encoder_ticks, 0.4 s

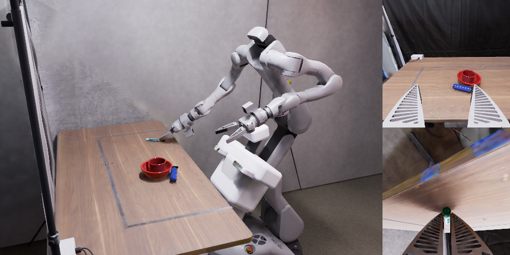R joints -63 -48 -29 -120 -112 4 69, 485 -338 22, 69 -38 -62, 50 87 2, 15. L joints 128 -3 -8 -163 -4 16 -7, 336 258 239, 93 -1 -36, -1 -100 -1, 119. Camera 1015 1691 861, -32 -88 -34, -94 34 0
1332,1507,1720,682,776,2094,2837,15,3508,2009,1954,193,1997,2228,1974,119

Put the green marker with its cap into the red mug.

1313,1496,1749,629,801,2076,2847,0,3508,2009,1954,193,1997,2228,1974,119
